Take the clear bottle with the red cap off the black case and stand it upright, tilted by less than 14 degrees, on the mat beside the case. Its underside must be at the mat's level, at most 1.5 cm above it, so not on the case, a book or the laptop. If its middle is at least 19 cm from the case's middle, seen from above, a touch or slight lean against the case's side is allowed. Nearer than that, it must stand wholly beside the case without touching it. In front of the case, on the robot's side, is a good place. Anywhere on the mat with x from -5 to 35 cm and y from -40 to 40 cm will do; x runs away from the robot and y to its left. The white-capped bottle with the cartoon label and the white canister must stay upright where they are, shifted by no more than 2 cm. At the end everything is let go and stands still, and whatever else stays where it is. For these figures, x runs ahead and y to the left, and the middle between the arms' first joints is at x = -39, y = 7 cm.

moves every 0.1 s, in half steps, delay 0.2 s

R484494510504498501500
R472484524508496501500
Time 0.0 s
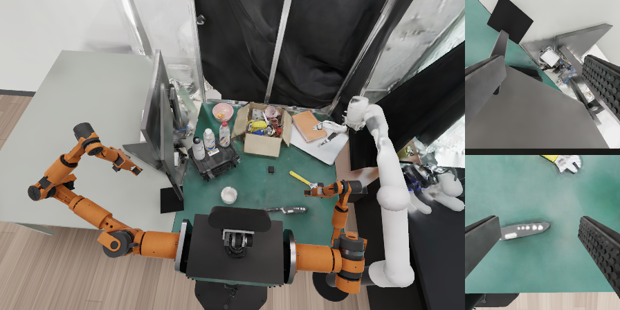C561 R622824362502597524600500490073e637805301 L402755371502595531426480564073e340717325

R452476538512494502500
R439472546514492502500
R421464558518490503500
R412460566520488503500
R410458568520488503500
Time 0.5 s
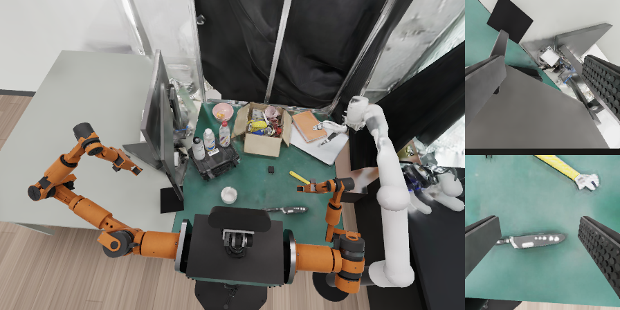C561 R607819371498594533600503498073e629804307 L402755371502595531426480564073e340717325

R410458566520488505500
R406456568520486505500
R406456568520488503500e462484539
R408458566522488503500e465484533
R408456568522486505500
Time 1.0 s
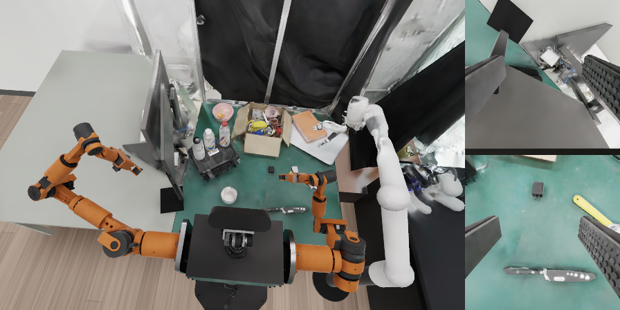C561 R581809389489587548599506512073e616802317 L402755371502595531426480564073e340717325

R408456568520488505500
R408458566520488503500
R408458566520488503500
R410456566520488505500
R408456564520486505500
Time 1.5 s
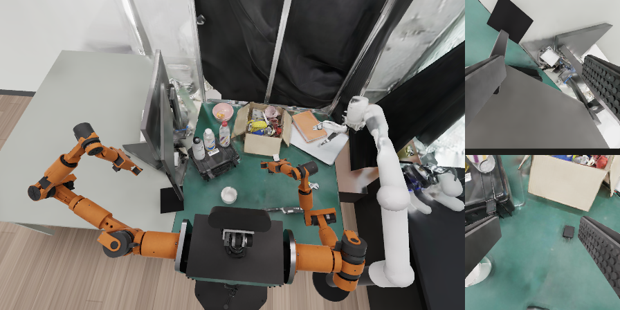C561 R553798408478575562596506527073e604797325 L402755371502595531426480564073e340717325

R408456564520488503500
R408456568522488505500
R408456566522488505500
R408456564520488505500
R406456566520486503500
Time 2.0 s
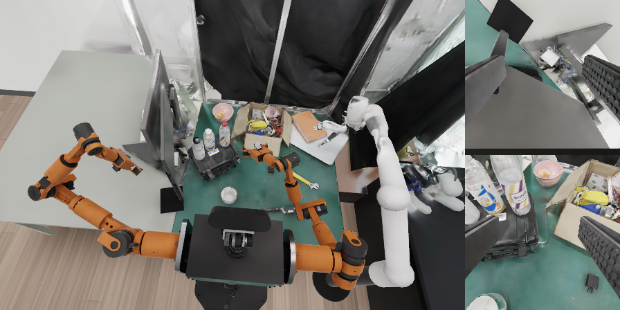C561 R529788423468563570592504539073e595793330 L402755371502595531426480564073e340717325

R421462558518488503500
R435464549516492504500
R454472538512494504500
R464478527508496501500
R486486516
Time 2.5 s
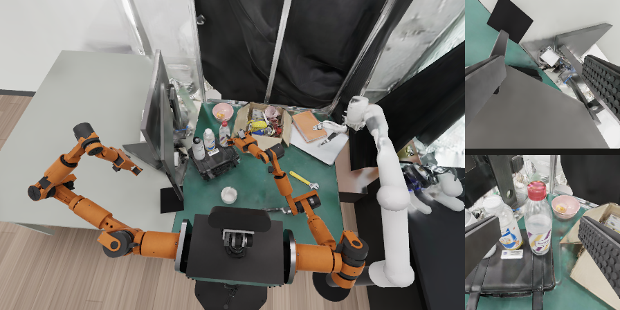C561 R508780437458552575587500548073e588787335 L402755371502595531426480564073e340717325

R499490506e507494507
R505494505
R505496505
R503496505
R504494503
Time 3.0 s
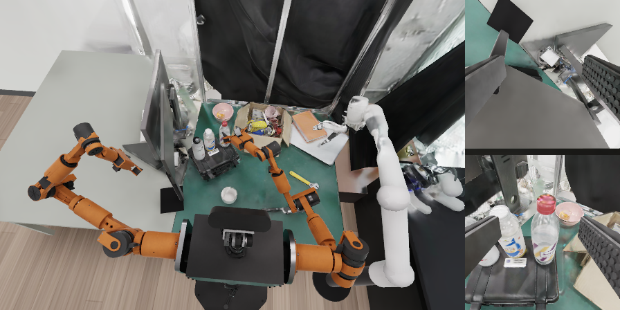C561 R506779438458551575587500549073e587785337 L402755371502595531426480564073e340717325

R504496503
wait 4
R494506513
R490510527
R484514540
R481518548
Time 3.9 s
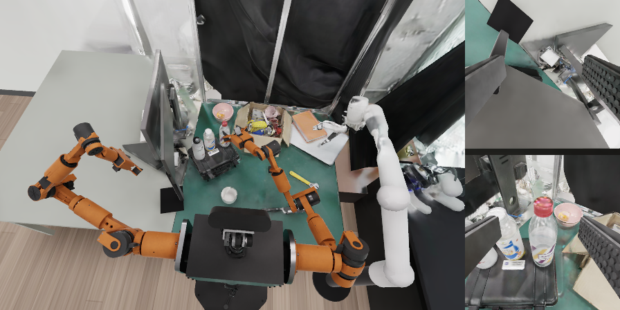C561 R507780441458551575588500548073e587784338 L402755371502595531426480564073e340717325

R477522549
R477522547
R481522538
R484516530
R487512520
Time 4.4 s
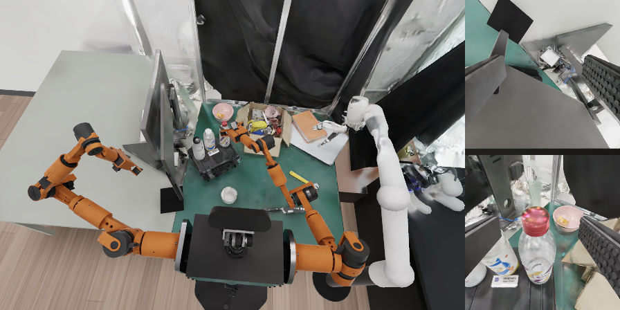C561 R501786454459551576588500548073e584780341 L402755371502595531426480564073e340717325

R492508513
R495502505500498500494
R498500502500498500494
R500500500500500500489
R500500500500500500489
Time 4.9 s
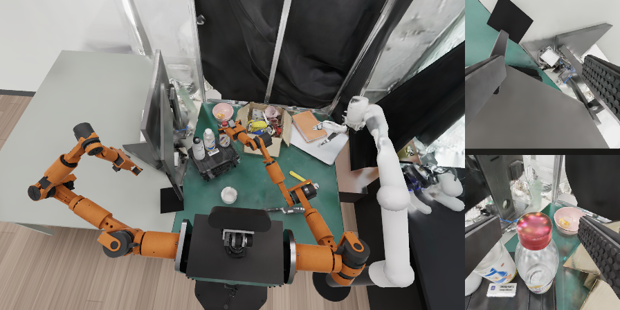C561 R499788457458551575587500549068e582777342 L402755371502595531426480564073e340717325

R500500500500500500489
R500500500500500500489
R500500500500500500489
R500500500500500500489
R500500500500500500489
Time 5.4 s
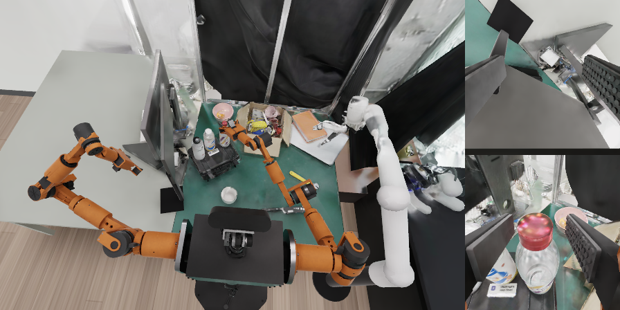C561 R499788457458551575587500549044e582777342 L402755371502595531426480564073e340717325

R500500500500500500489
R500500500500500500489
R500500500500500500489
R500500500500500500489
R500500500500500500494
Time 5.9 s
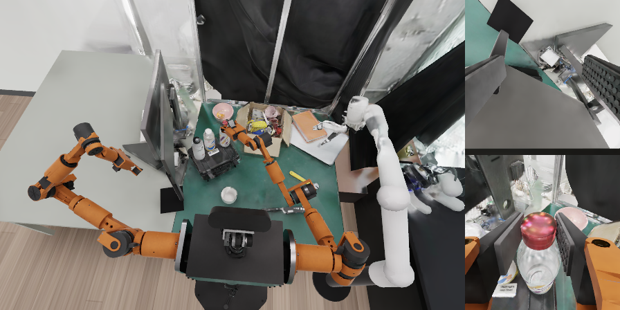C561 R499788457458551575587500549031e582777342 L402755371502595531426480564073e340717325

R500500500500500500494
R500494500500500500494
R500486500500500500504
R500478500
R500472500
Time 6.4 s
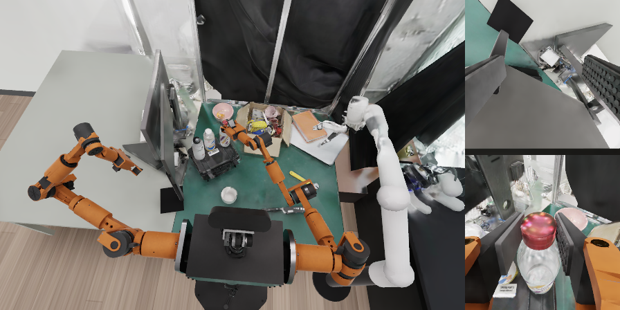C561 R499787457458551575587499549031e582777343 L402755371502595531426480564073e340717325

R500472500
R500472502
R500484502
R500496500e493502495
Re493506493
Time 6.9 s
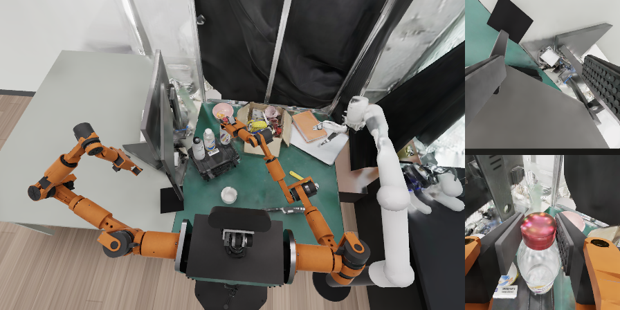C561 R499780457458551575587499549031e581774344 L402755371502595531426480564073e340717325

hold
hold
hold
R510500487
R518500474
R528500459
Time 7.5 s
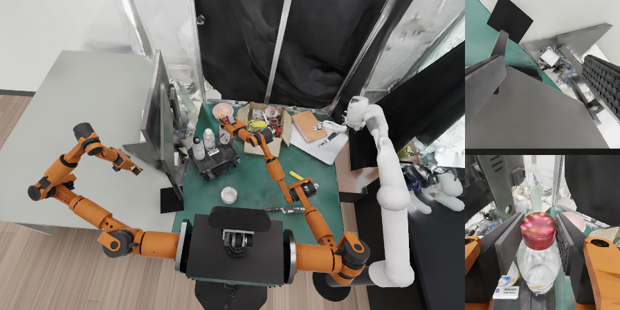C561 R499779455457550575587500550031e582776343 L402755371502595531426480564073e340717325

R537502451
R547504436
R553504425
R563506412
R568504406
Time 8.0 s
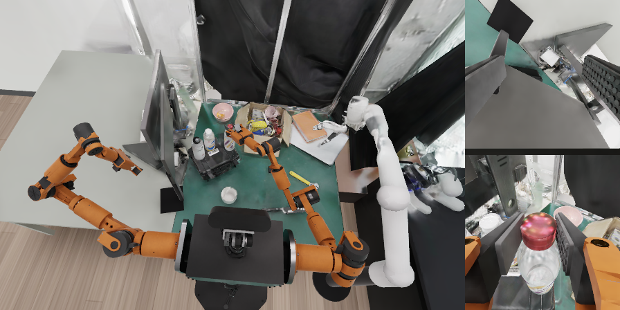C561 R509779440457550575587499550031e589786336 L402755371502595531426480564073e340717325

R572506403
R572504403
R567518408
R567530408
R550568432
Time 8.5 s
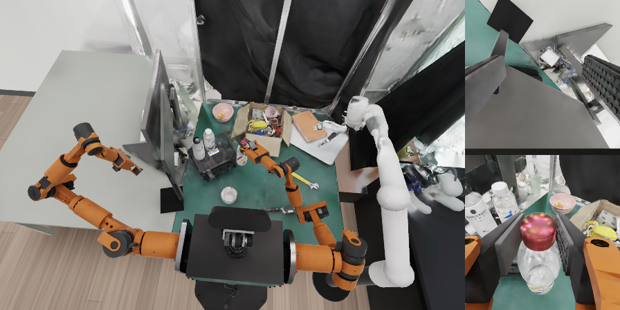C561 R528780415457550575587499550031e602799322 L402755371502595531426480564073e340717325

R532602458
R515608480
R507606493
R504592499
R502578500
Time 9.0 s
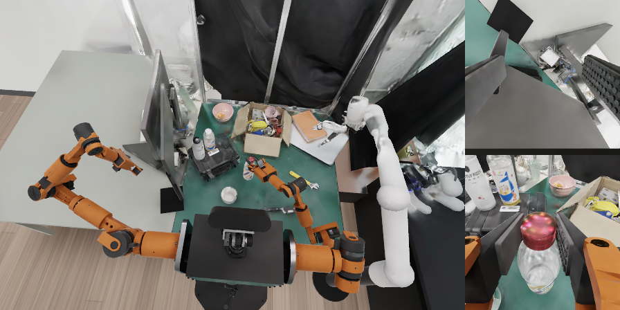C561 R535803405457550575587501549031e614809303 L402755371502595531426480564073e340717325

R502560498
R502546498
R500530500
R500516500e496504485
R500506500
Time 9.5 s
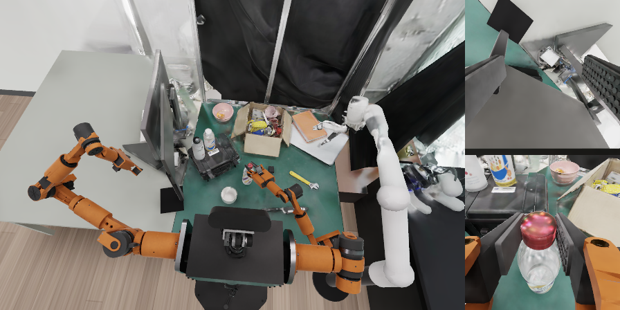C561 R535818405457551575587501549031e618812293 L402755371502595531426480564073e340717325

hold
hold
hold
R502500500500500500522
R502500500500500500522
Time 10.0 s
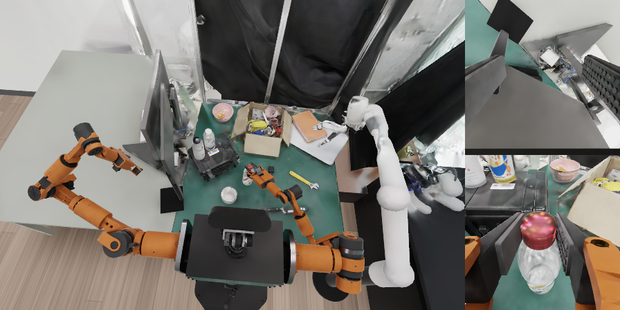C561 R535819404457550575587500549031e617813292 L402755371502595531426480564073e340717325

R500500500500500500517
hold
hold
hold
hold
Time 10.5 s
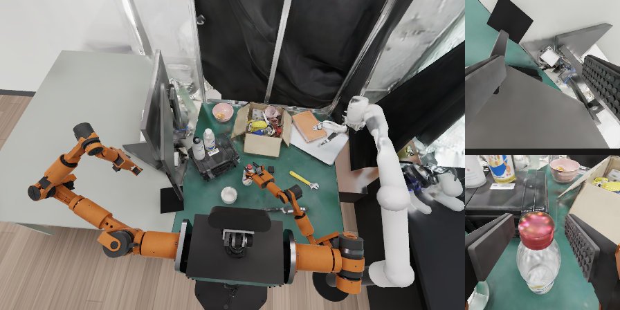C561 R535819404457550575587500549051e618813291 L402755371502595531426480564073e340717325

R505494491500500500521
R511486481500500500521
R521478467500500500515
R526472455
R525470453
R525470453
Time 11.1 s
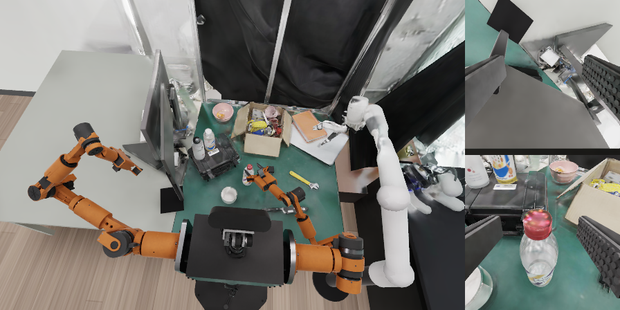C561 R539814398457550575587500550071e620813288 L402755371502595531426480564073e340717325

R521478463e504504472
R516486474e497504475
R508494485
hold
hold
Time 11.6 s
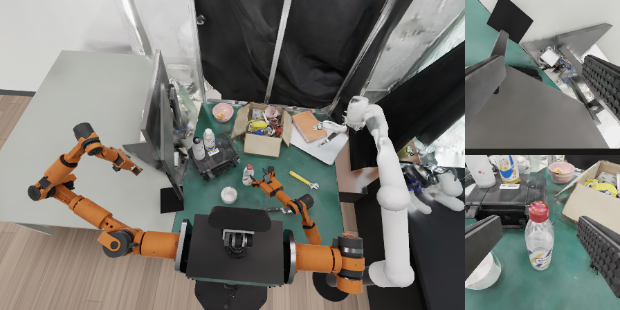C561 R543808390457550575587500549071e622813283 L402755371502595531426480564073e340717325

hold
hold
hold
hold
hold
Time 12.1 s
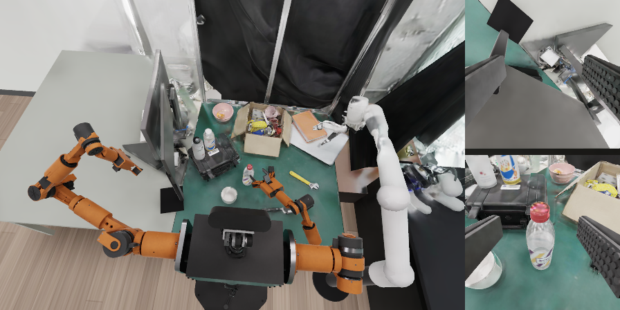C561 R543808390457550575587500549071e622814283 L402755371502595531426480564073e340717325

hold
hold
hold
hold
hold
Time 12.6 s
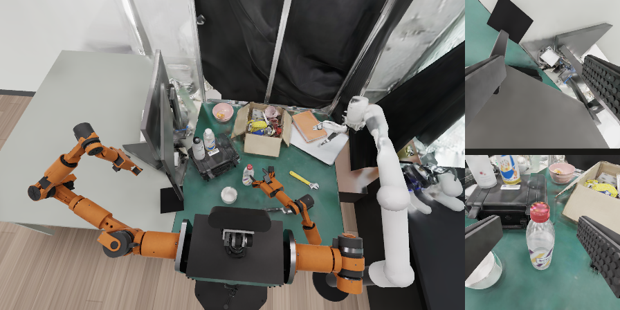C561 R543808390457550575587500549071e622814283 L402755371502595531426480564073e340717325

hold
hold
hold
hold
hold
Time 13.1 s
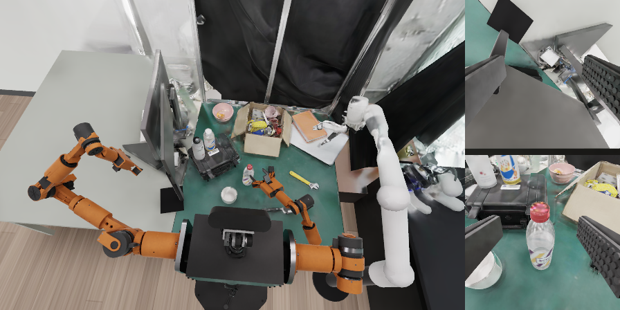C561 R543808390457550575587500549071e622814283 L402755371502595531426480564073e340717325

done
